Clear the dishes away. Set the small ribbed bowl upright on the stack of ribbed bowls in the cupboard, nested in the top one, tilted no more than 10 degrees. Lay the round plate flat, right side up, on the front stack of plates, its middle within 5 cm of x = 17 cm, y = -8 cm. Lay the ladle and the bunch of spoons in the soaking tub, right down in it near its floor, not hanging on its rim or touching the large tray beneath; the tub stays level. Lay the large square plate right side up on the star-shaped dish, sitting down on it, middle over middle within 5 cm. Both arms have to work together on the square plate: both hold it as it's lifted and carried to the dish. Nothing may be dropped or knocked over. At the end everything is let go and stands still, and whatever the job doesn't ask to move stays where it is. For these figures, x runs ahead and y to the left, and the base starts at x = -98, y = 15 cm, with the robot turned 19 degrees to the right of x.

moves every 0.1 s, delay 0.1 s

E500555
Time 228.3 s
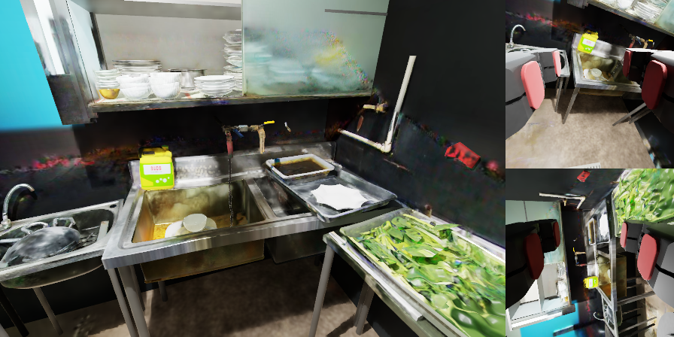C524 R625533279502532595500595468106e659553180 L379536308508537593596471504106e423529176 E500527

E500555
E500522
hold
hold
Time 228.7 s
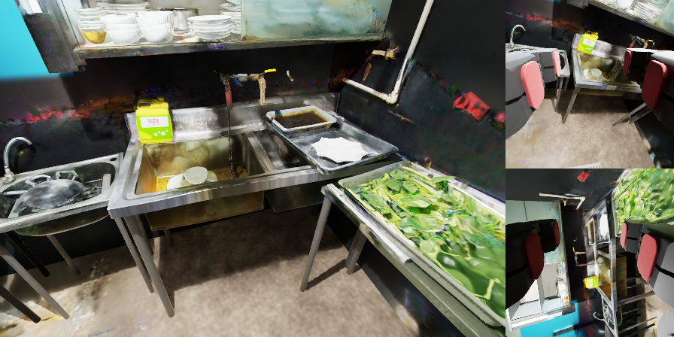C536 R622530280498532595501595468106e660551183 L375533299504537593595471508106e424527168 E500535

R501500501500500501500e501501501
R504502503499500504500e504503505
R509506507499500508500e509507510
R513509511498500512500e514512516
R515513515497500515500e517515522
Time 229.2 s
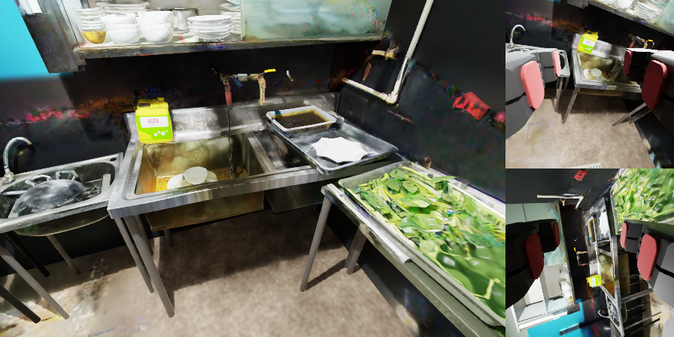C536 R624531282496533594493594466106e662553186 L375533299504536593595471508106e424527168 E500535

R517518520496500518500e519518528
R517523524494500521500e520521534
R514528529492499523500e520523539
R510533533491499524500e518526545
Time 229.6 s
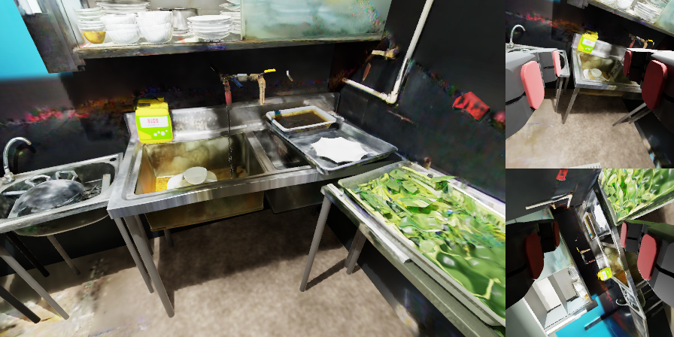C536 R632541292484539591464583458106e671562201 L375533299504536593595471508106e424527168 E500535

R504538537489499524500e516528551
R496542540487498523500e512528556
R488546542485497523500e507529560
R479548542484497522500e501530565
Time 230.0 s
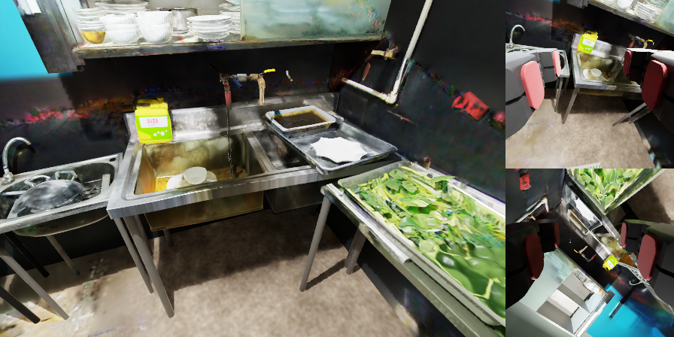C536 R631559308468547582440557444106e675574224 L375533299504536593595471508106e424527168 E500535

R469546541484497520500e495528569
R460547539482496518500e488526569
R452546536481495516500e481523569
R445543532481495513500e474521569
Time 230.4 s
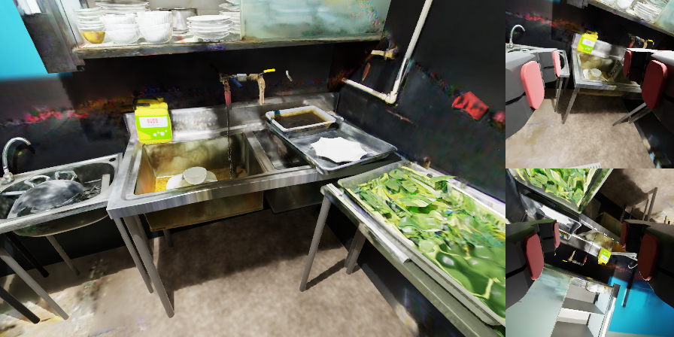C536 R618576323452554569432527432106e672584248 L375533299504536593595471508106e424527168 E500535

R439540527482495510500e468517566
R435536521483495507500e462515563
R433532515484495505500e457511559
R432526510486495503500e453508553
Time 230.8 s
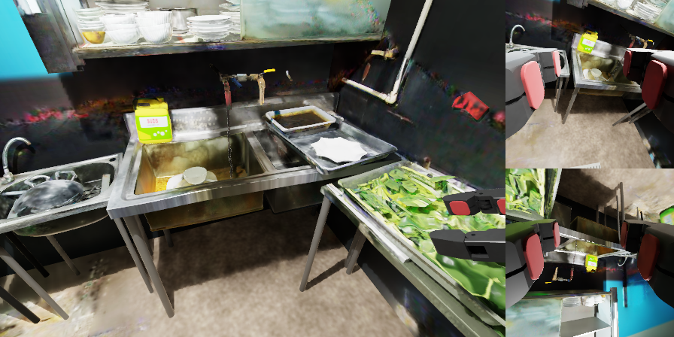C536 R589594334439564548436496423106e656591277 L375533299504536593595471508106e424527168 E500535

R433522505488495501500e451505547
R436519501489495500500e450503541
R441515497491496499500e450501535
R445511494493496499500e452499529
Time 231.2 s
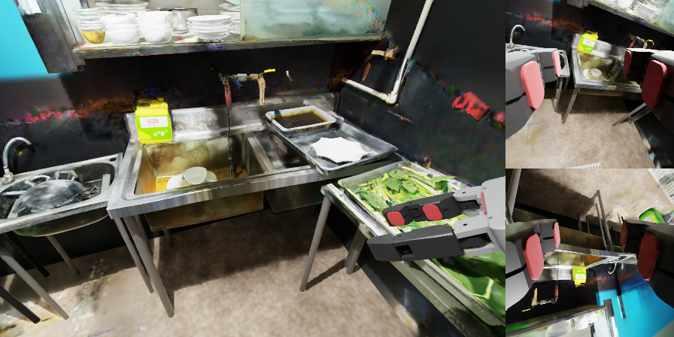C536 R562603334437570533441483421106e636592294 L375533299504536593595471508106e424527168 E500535

R451508492494497498500e456498523
R457507491495498498500e461496518
R464504492497498498500e466497513
R472503493498498499500e472498509
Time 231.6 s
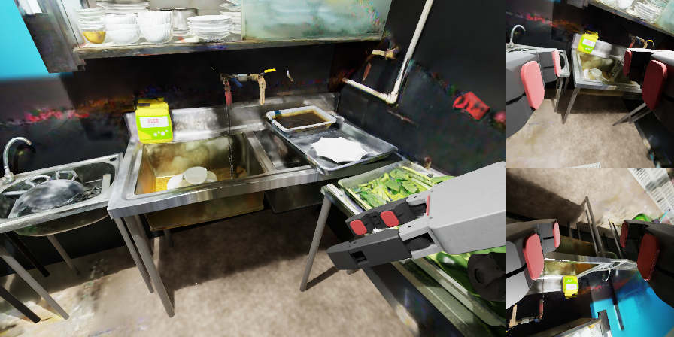C536 R546605331437573526443479421106e621591302 L375533299504536593595471508106e424527168 E500535

R480502494e480498506
R489501496499499499500e489498503
R496500498e496497502
hold
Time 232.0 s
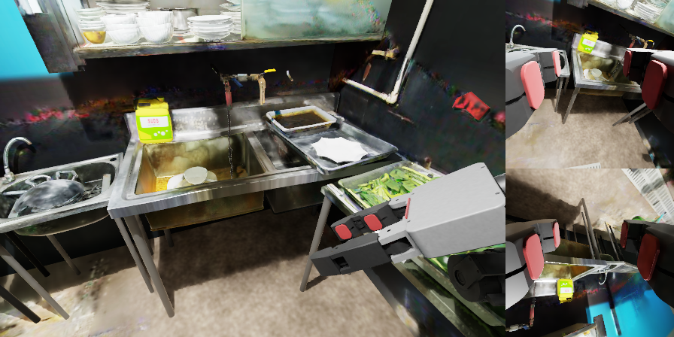C536 R539606329438575524444478420106e614590305 L375533299504536593595471508106e424527168 E500535

hold
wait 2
R500491500 L500492500
R500483500 L500484500
R499479500e536474493 L500479500e487491492
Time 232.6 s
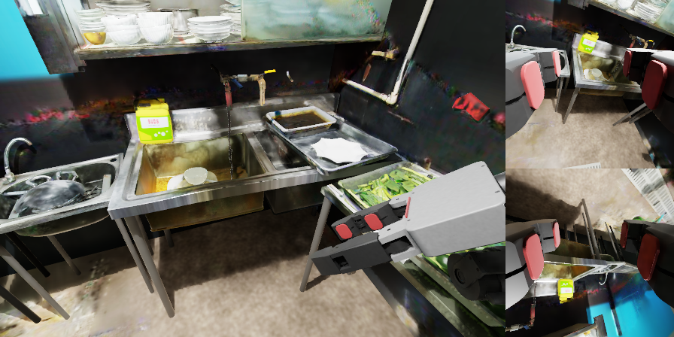C536 R539605329438575524444479420106e615589305 L375532298504537593595471508106e424526168 E500535

R500479500e540474491 L500479500e483493489
R502479501 L500479500
R500478500 L500480500
R499478500 L500480500e490487494
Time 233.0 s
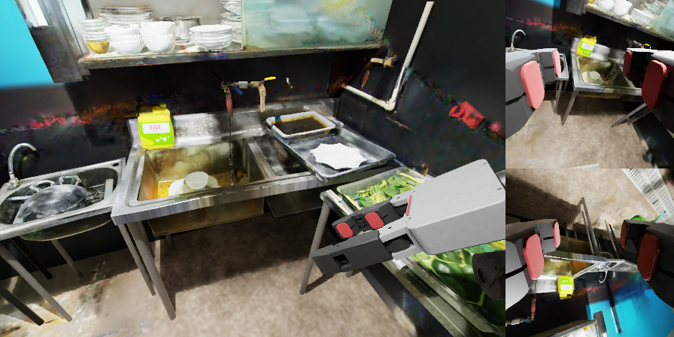C536 R543608332439575524442478421106e627590304 L379535303505536593595470506106e421533169 E500535

R500479500e508478497 L500480500e488488493
R500479500e509478497 L499479500
R501478500 L499479500
R500478500 L500479500
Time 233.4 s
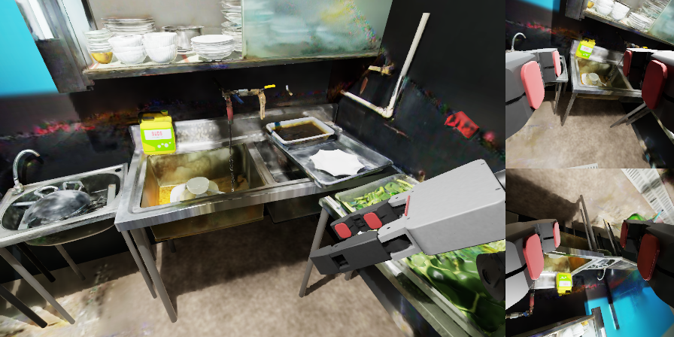C535 R543604330438575525442478421106e629587302 L380532303506536593595470505106e418532167 E500535

R500479500 L500480500e494484497
R500487500 L500488500e494492497
R500495500 L500496500
Re505499498
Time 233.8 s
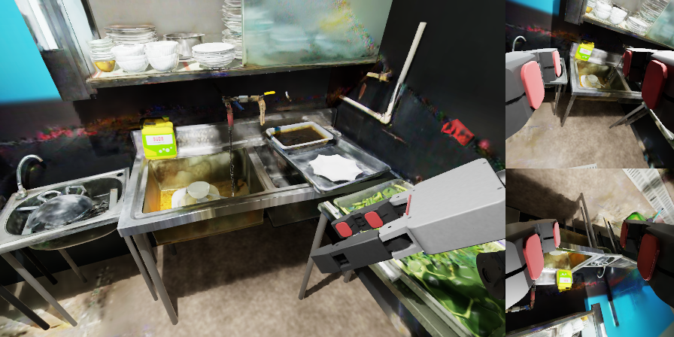C536 R541606331438575524443479421106e627589303 L378534302505536593595470506106e416535165 E500535

Re508499497
Re509499497
Re509499497
L499499501e499499500
L498499504500501500500e494497499
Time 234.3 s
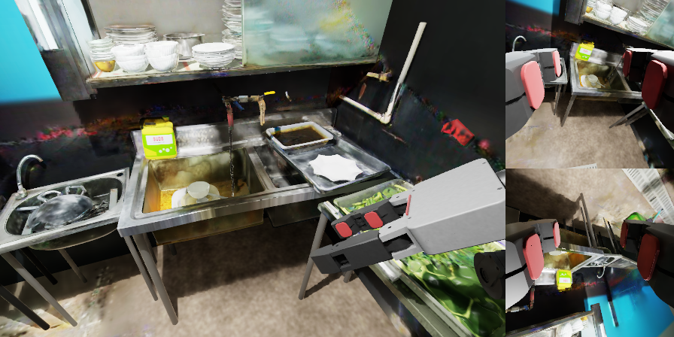C536 R541606331438575524443479421106e626589303 L378534302505536593595470506106e416535165 E500535

L497500508500502501500e487495498
L495500513500503502500e480494498
L493500517501504502500e474491499
Re503500498 L492501522501505502500e468489500
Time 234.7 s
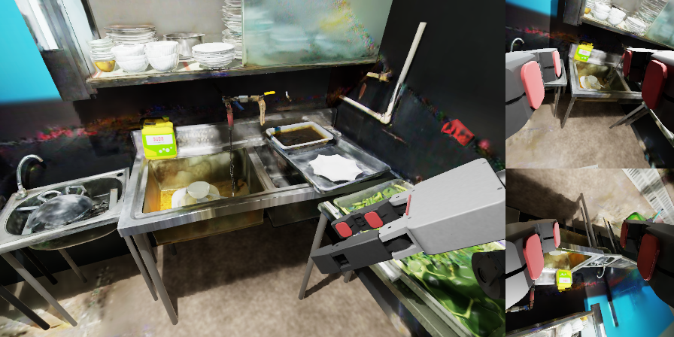C536 R541606331438575524443479421106e625589304 L376534306507536593596472503106e410533165 E500535

Re504500498 L492502526501506502500e461488502
Re504500498 L492504531501507502500e455487504
Re505500498 L494506535501507502500e451488507
Re505500498 L495508539502508501500e447489511
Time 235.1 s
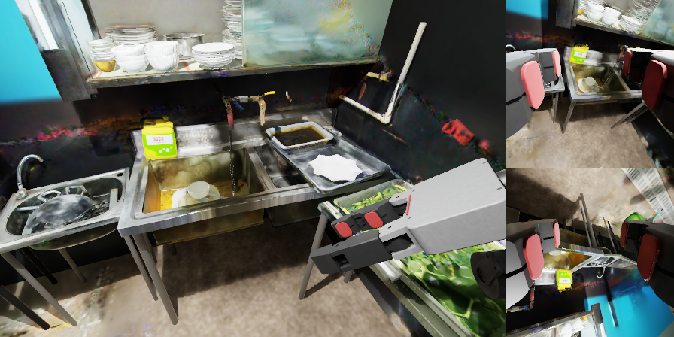C536 R541606331438575524443479421106e625589304 L372535318514534593596474495106e393529166 E500535

Re505500498 L497510542502508501500e444491516
Re505500498 L500513545502508501500e442493521
Re505500498 L504516548502508501500e441497526
Re505500498 L507519549503508500500e440501531
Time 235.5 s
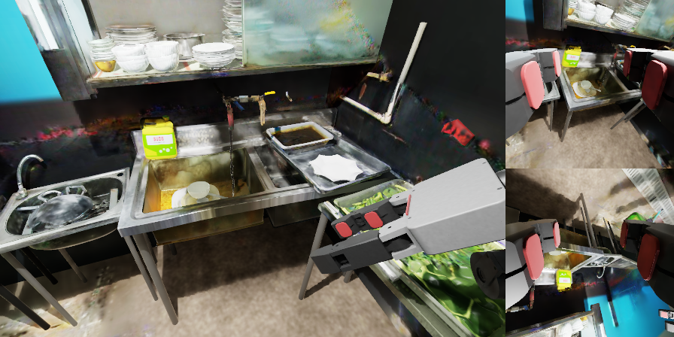C536 R541606331438575524443479421106e625589304 L371540338525531591595476482106e367526175 E500535

Re505500498 L512521550503508499500e442506535
Re505500498 L515524550503507498500e444510540
Re505500498 L519526549503506498500e447515543
Re505500498 L523528548503506498500e451521547
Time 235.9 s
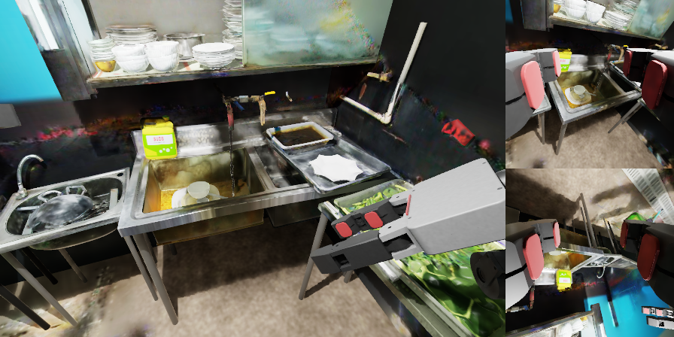C536 R541606331438575524443479421106e625589304 L377550359535527590593475471106e344530191 E500535

Re505500498 L526530546503506497500e455526549
Re505500498 L529530543503505496500e461532550
Re505500498 L532530539503503495500e467537549
Re505500498 L534531536503503495500e474540548
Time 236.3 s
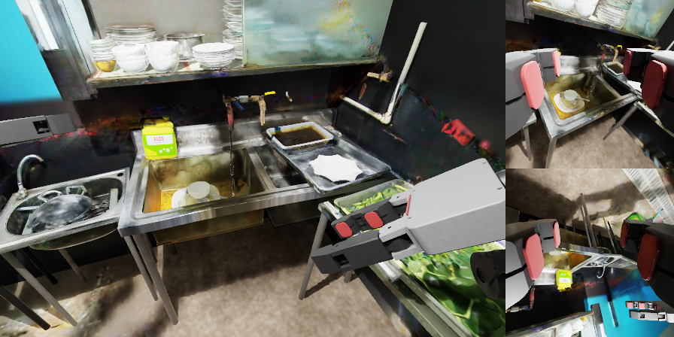C536 R541606331438575524443479421106e625589304 L387561375542521588589473465106e329540209 E500535

Re505500498 L535530532502502494500e480543548
Re505500498 L534530528501501494500e487545545
Re505500498 L535528525501501494500e492545542
Re505500498 L534524521501500494500e498545538
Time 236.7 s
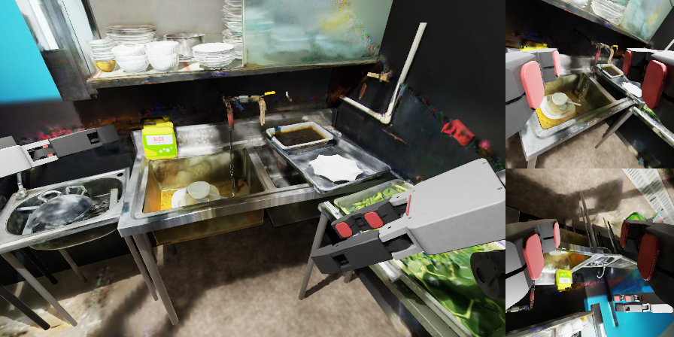C536 R541606331438575524443479421106e625589304 L403576389546516588586466462106e322561229 E500535

Re505500498 L532523517501499494500e502547534
Re505500498 L528531514498498493500e507546529
Re505500498 L528524511498499495500e510541526
Re505500498 L526519508499499495500e512537522
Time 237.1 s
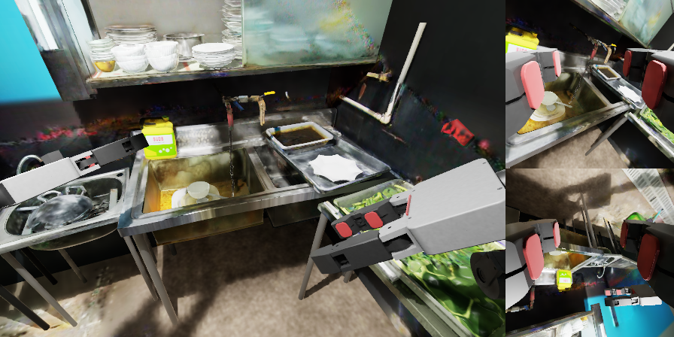C536 R541606331438575524443479421106e625589304 L414585395545513588584460463106e323577241 E500535

Re505500498 L522518507498498495500e513534518
Re505500498 L519516505498498496500e513530515
Re505500498 L516514503498499496500e512524511
Re505500498 L513510502499499497500e510519508
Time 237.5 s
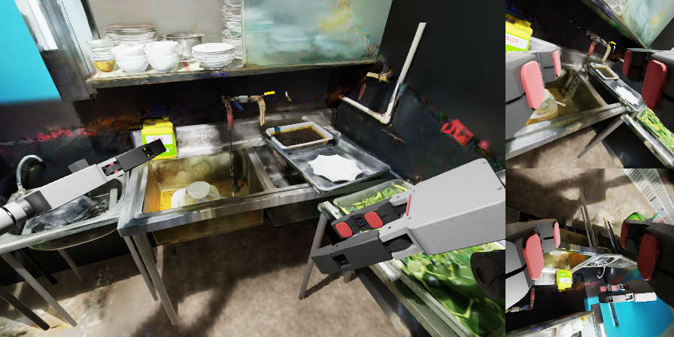C536 R541606331438575524443479421106e625589304 L424592397544512589581453466106e329591248 E500535

Re505500498 L509507501e508513506
Re505500498 L505505501e505508504
Re505500498 L502502500e502503502
Re505500498
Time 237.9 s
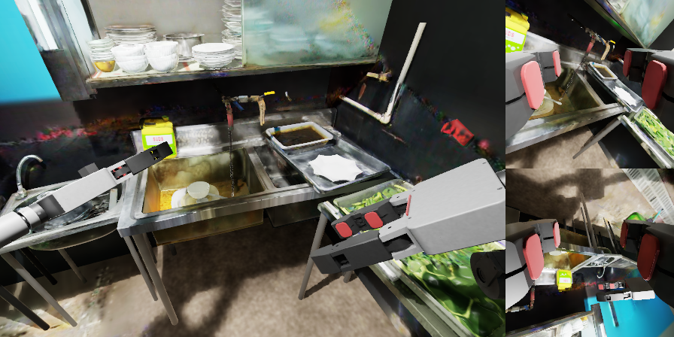C536 R541606331438575524443479421106e625589304 L426594398543511589581451467106e331595250 E500535

Re505500498
Re505500498
Re505500498
L502502502499499499500e502501504
L506508507497499499500e506506512
L514517512496499498500e513513521
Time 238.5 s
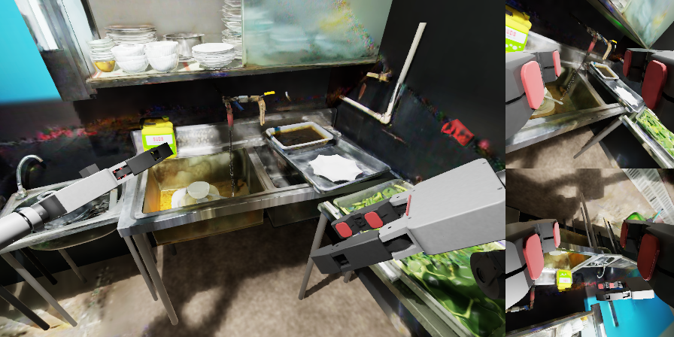C536 R541606331438575524443479421106e625589304 L427595399542513590581451469106e333597253 E500535

L526526515494499498500e520517531
L540534514491499500500e528518542
L556539510489501502500e536516551
L572545503489504505500e544512555
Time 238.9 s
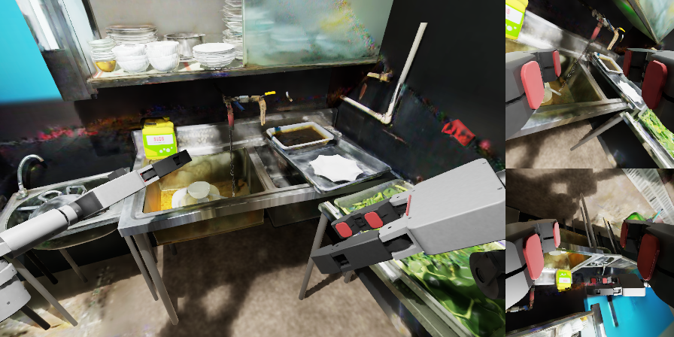C536 R541606331438575524443479421106e625589304 L443610404542524588581447475106e344602268 E500535

L584547492489508510500e551505558
L588546480490510516500e557495559
L586543469491512520500e562486558
L576539461494513525500e564478552
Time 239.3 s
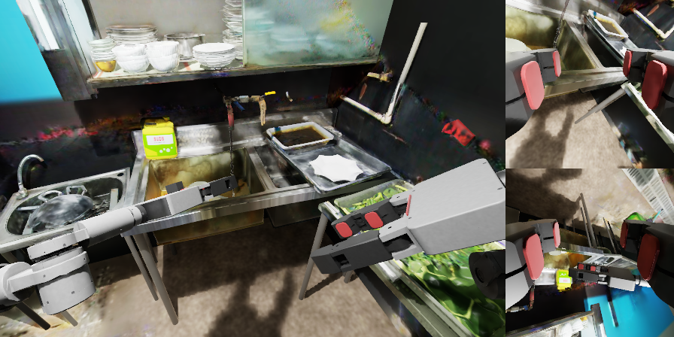C536 R541606331438575524443479421106e624589304 L473628398545543578587459472106e363603288 E500535

L562533457497514528500e564471544
L543527459500513529500e561467535
L525520465503512529500e557466526
L512513473505510528500e551468518
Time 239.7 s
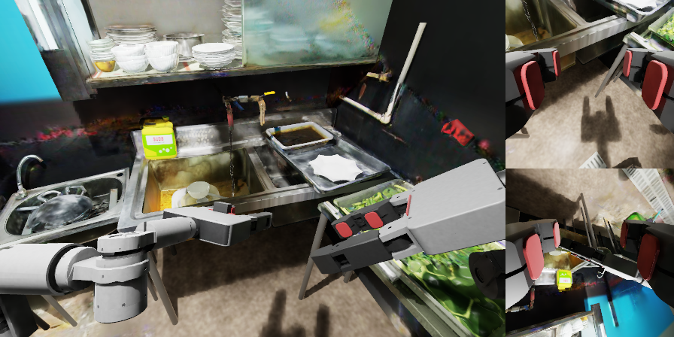C536 R542606331438575524443479421106e624589304 L496641381538562569590494456106e389592305 E500535

L503506481505507524500e543472511
L498501487505505518500e531479506
L498499493503503510500e517488503
L499499497501501504500e506495501
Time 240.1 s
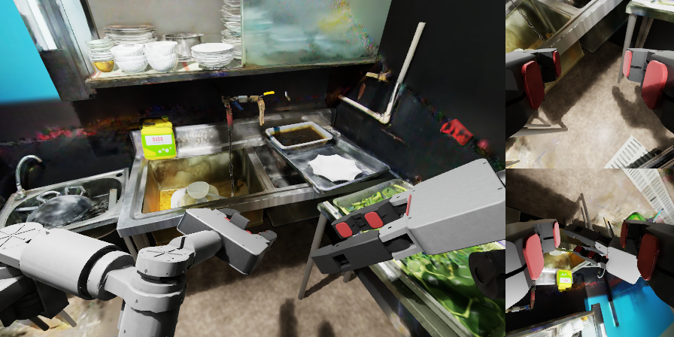C536 R541606331438575524443479421106e624589304 L498644374525567570582524448106e405582310 E500535

hold
hold
hold
hold
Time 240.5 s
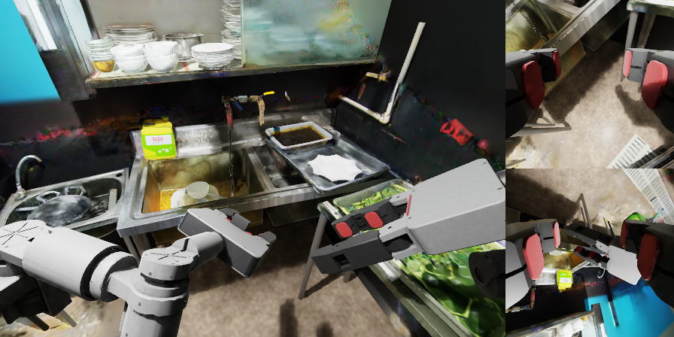C536 R541606331438575524443479421106e624589304 L497644374523567570581526448106e406581310 E500535

B505499503
B509497506
B514496508
B518494510
B519494510
B519493511
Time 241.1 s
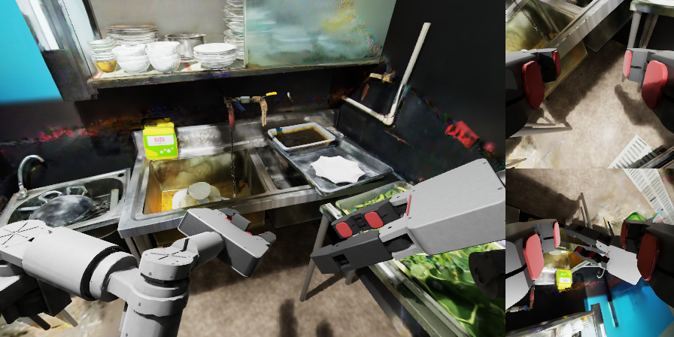C535 R543604332438575525443479421106e625587305 L498641375524567570581526448106e407579312 E500535

B519493511
B519493511
B519493510
B520493510
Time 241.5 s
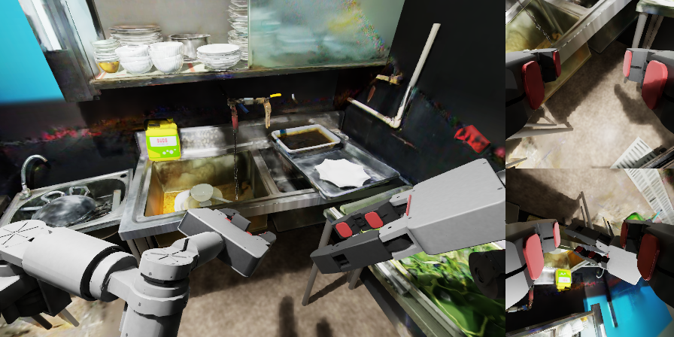C536 R542605332438575524443479421106e625588305 L498643375523567570581526448106e407580311 E500535

B520493510
B520493510
B520493511
B519493511
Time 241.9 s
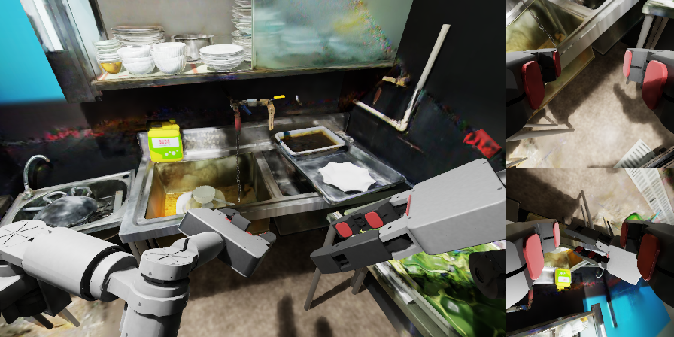C535 R543609329438575524443479421106e625592303 L498646372523567570581526448106e407584309 E500535

B519493511
B519493511
B519493511
B519493511
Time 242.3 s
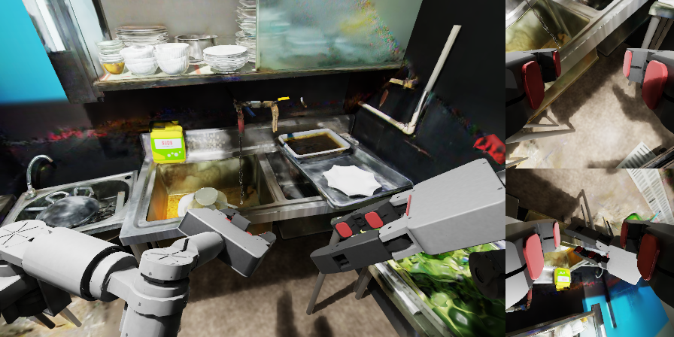C535 R542608332438575523445479419106e626591307 L497646374522567571583526450106e408583309 E500535

B519493510
B519493510
B519493510
B519492511
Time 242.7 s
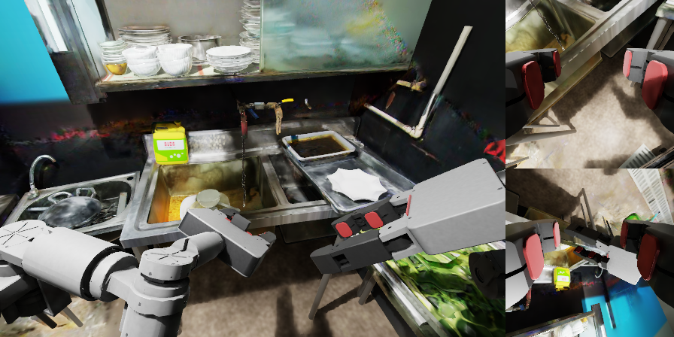C536 R541607329438575524444479420106e624590303 L497645372523567570582526449106e406582308 E500535

B519492511
B519492511
B519493511
B519493511
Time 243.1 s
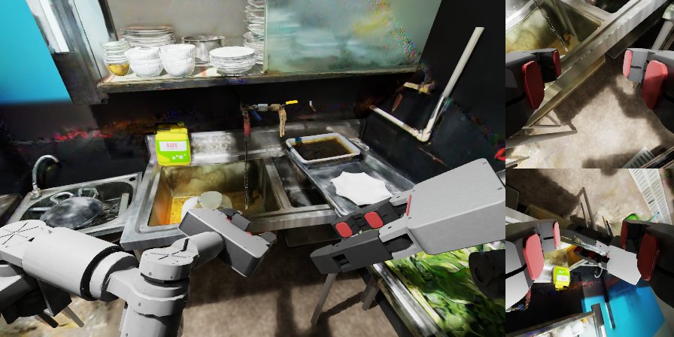C536 R542606332438575524443479421106e625589305 L498643374523567570582526448106e407581311 E500535

B519493510
B520493510
B520493511
B520493511
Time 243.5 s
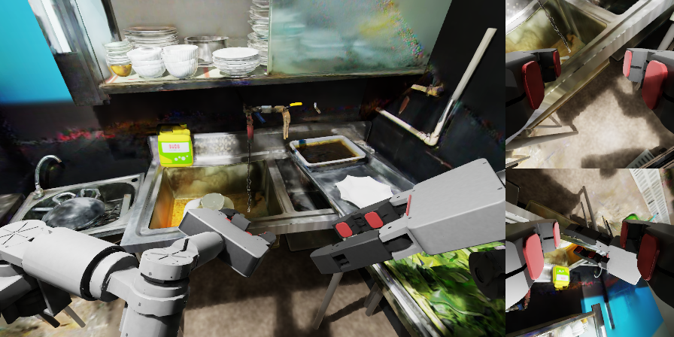C535 R542605330438575524443479420106e625588304 L497642373523567570582526449106e406580309 E500535

B519493511
B519493511
B519493510
B519493510
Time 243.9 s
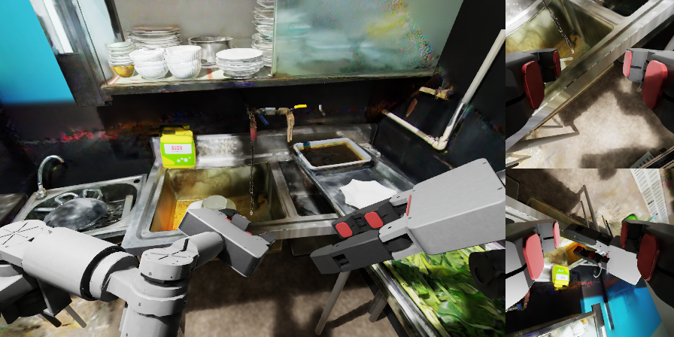C536 R541606329438575525443479421106e624589302 L497644372523567570581526448106e406581309 E500535

B519493510
B519493511
B519493511
B519493511
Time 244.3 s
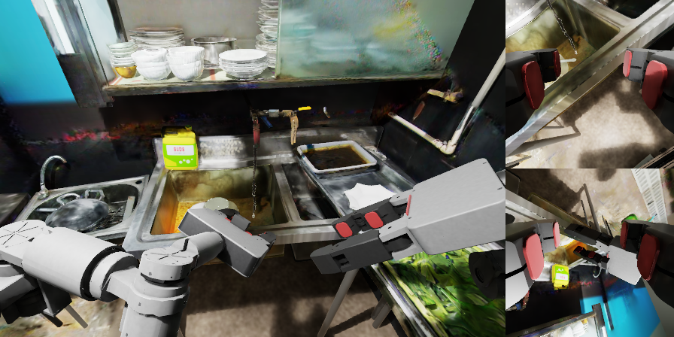C536 R542605330438575524443479421106e625588303 L498643373523567570582526448106e407580309 E500535

B519492511
B519492510
B519492510
B519493510
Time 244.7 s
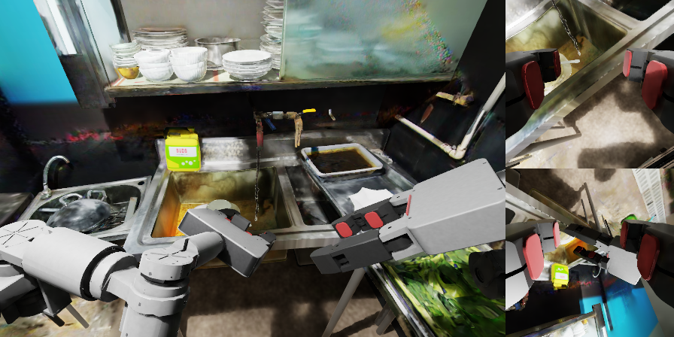C536 R542607331439575525442479421106e625590303 L499645375524567570581526447106e407582312 E500535

B519493511
B519493511
B519493511
B519493511
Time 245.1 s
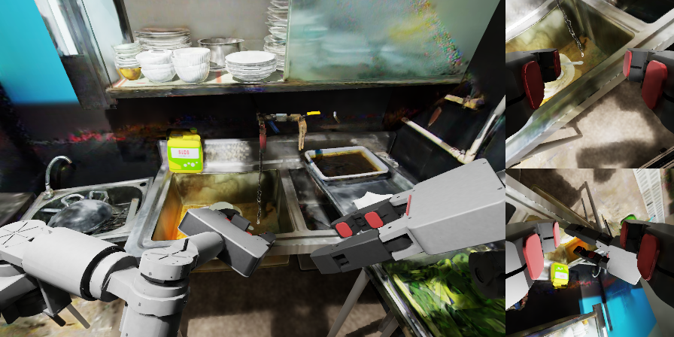C535 R540606333438575524443479421106e623589306 L496643376523567570581526448106e405581313 E500535

B519493511
B519493510
B519493510
B519493510
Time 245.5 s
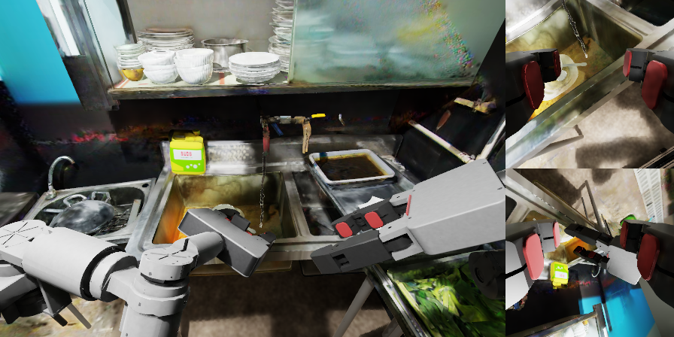C535 R542603336438575524444479420106e625586310 L497641378522567571582526449106e407578314 E500535

B519493511
B519493511
B519492511
B519492511
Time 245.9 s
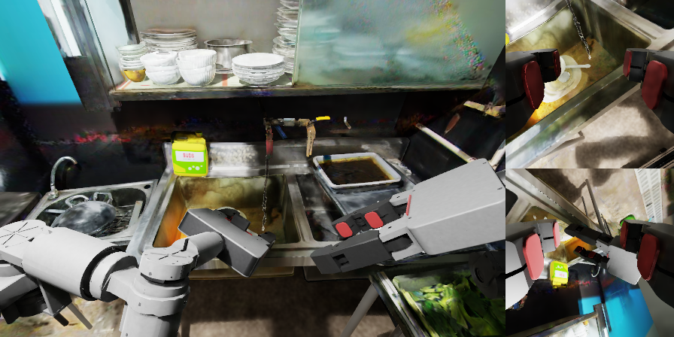C535 R540604331438575524443479420106e623587304 L496641374523567570582526449106e405579310 E500535

B519492511
B519493511
B519493510
B519493510
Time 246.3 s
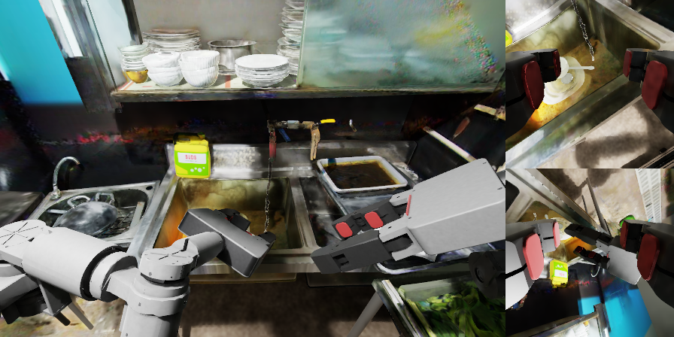C536 R541604328438575525442479421106e623587301 L497642371524567570581526448106e405579308 E500535

B519493511
B519493511
B519493511
B519493511
